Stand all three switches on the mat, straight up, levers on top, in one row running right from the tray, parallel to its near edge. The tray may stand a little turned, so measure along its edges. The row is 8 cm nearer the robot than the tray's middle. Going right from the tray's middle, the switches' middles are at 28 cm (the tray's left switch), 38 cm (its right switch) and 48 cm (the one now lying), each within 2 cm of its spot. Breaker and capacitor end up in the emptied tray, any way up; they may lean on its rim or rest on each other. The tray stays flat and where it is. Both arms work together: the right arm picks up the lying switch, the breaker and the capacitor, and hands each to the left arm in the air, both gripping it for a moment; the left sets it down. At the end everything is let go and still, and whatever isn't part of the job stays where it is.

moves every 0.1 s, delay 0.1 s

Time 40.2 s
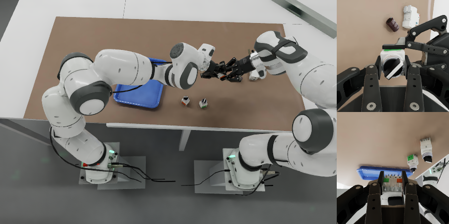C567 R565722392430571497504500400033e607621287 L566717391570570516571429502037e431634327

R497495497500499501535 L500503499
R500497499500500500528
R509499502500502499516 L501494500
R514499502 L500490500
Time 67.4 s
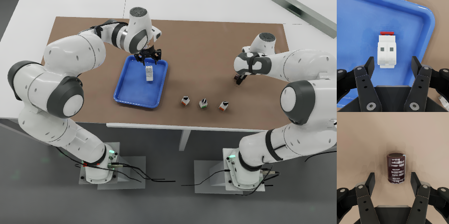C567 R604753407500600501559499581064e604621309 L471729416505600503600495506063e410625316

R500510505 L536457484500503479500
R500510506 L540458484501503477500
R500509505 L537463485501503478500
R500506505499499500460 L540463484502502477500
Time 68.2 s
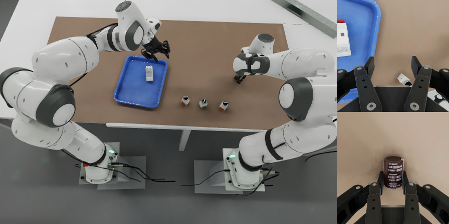C567 R604756408500600501558499582033e604622312 L489712411540592502591460506063e406623309

R500500500500500500470
R500500500500500500470 L506495500
R500500500500500500470 L508492499
L508492499
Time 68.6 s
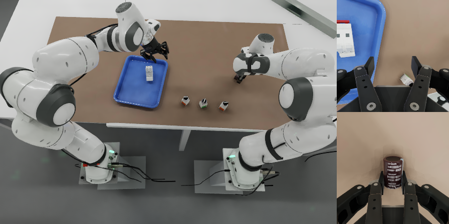C567 R604756408500600501558499582030e604622312 L487714412538592502592462507063e406623309

L508492499
L507492499
L507493498
L506495498
L503497498
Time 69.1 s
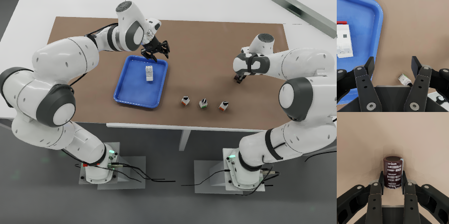C567 R604756408500600501558499582030e604622312 L489713412539592503592461506063e406623309

L501499498
hold
hold
L498500499
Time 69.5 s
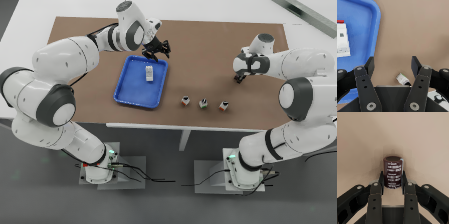C567 R604756408500600501558499582030e604622311 L490712412540592502591460507063e406623309

R500494500 L498500499
R500488500 L498500499
R499474500 L498500499
R498459499 L499500498
R491448496499498502490 L499500498
R485440493499497504490 L499500498
R479438490499496506490 L499500498
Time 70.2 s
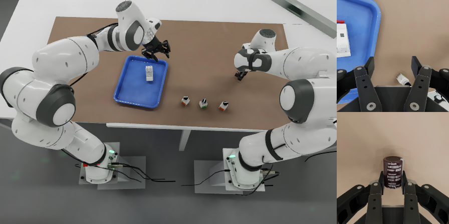C567 R603749410500600501557499582030e604621309 L490712412540592502591460507063e406623309

R470442488500493510490 L499500498
R463447487500491513490 L499500498
R462454487499490514490
R460458487499489515490
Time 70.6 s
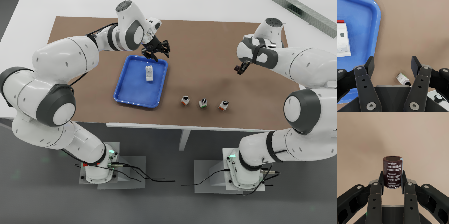C567 R596735410492600501551503586030e604620301 L489712412540592502591460506063e406623309

R458460487499489515490
R458463488500489515490
R459466487500490515490
R460469486501490514490
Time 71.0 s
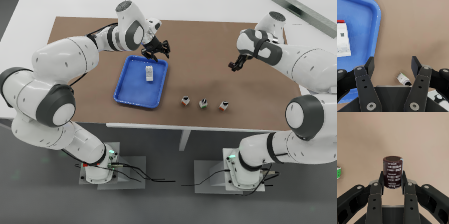C567 R585727410480598500540508591030e605620298 L489712412540592502591460506063e406623309

R460471486501490514490
R459474485501490514490
R458475485501491515490
R458477485501491515490
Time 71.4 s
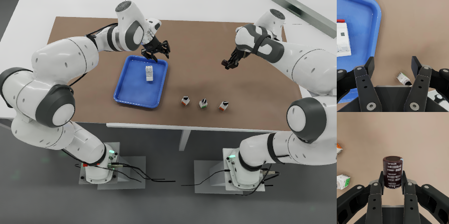C567 R574722410469595500530510595030e605620297 L489712411540592502591460506063e406623309

R458479485501491515490
R458480485501491515490
R457482486502490515490
R457484487502491515490 L505496499500500499500
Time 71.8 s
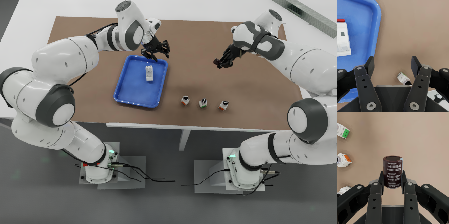C567 R562720409458591500520510597030e605620297 L489712411540592502591460506063e406623309

R457487487502491514490 L510492498500500498500
R457490488503491514490 L518485495501500493500
R457493489503491514490 L525479494501501488500
R457495491504492514490 L530474494502501485500
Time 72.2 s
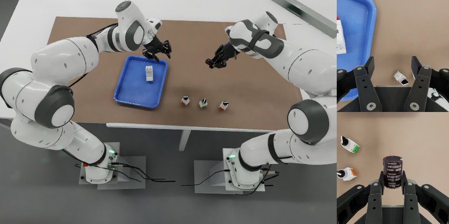C567 R550717407447585498510508599030e605620297 L492710410544590501590456506063e406623308

R458496492504493514490 L532474494503500483500
R458497492504493514490 L532477495504500484500
R461496492504493513490 L530482495504500485500
R470496493503495510490 L521490497503499490500
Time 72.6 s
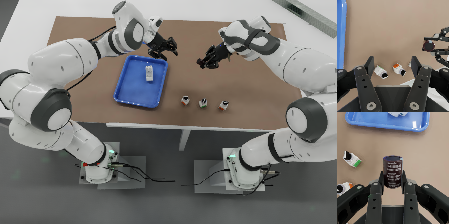C567 R538717406437578498501504600030e604620300 L502702406559580500580441505063e405623306

R474495494502497508490 L517494498503499492500
R477494494501498507490 L515497499503499493500
R477492494501498506490 L515497500503499493500
R479492494501498506490 L513499500502499494500
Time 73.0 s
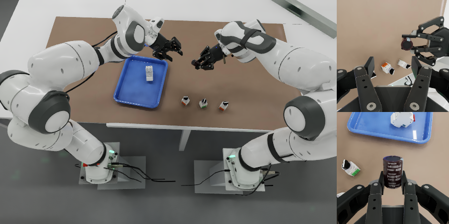C567 R532718406433575497497501600030e603620302 L508699405566575501575434504063e404623305

R481492495500499505490 L510499501502498496500
R483493495500499504490 L509500501502498497500
R483493496500499504490 L509501502502498498500
R482492496500499504490 L510501501502499498500
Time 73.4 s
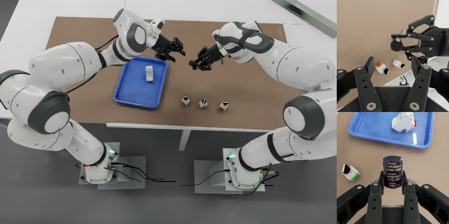C567 R529718405432573497496500600030e602621302 L512698403571571501570429504063e404623305

R482492497500500504490 L510502501
R484492497500500503490 L508502502
R486492498500500503490 L506503504
R488492498499500503490 L504503505
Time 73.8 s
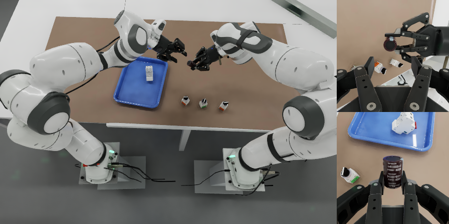C567 R526718405431573497495499600030e602621303 L513698402572569501569428503063e404623305

R489491498499500503490 L504503506
R490491498499500503490 L504503506
R490491498499500503490 L504503506
R492492497 L504503504
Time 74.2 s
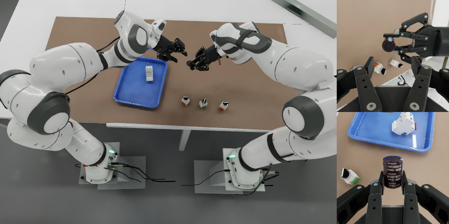C567 R525717405431572497495499600030e602621303 L514698402572569502569428503063e404623305

R495494497 L503504503
R498497498 L503503503
R500498498 L502503503
R501498498 L501502503
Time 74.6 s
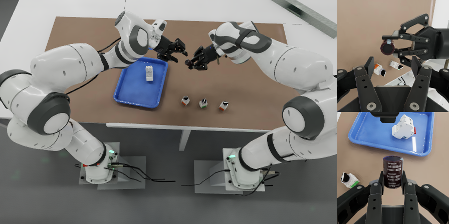C567 R523716405430571497495499600030e602621303 L514698403572569503569428503063e405623305

R501499498 L501501503
R501499498 L501500502
R501499499 L501498502
R501499499 L501498502
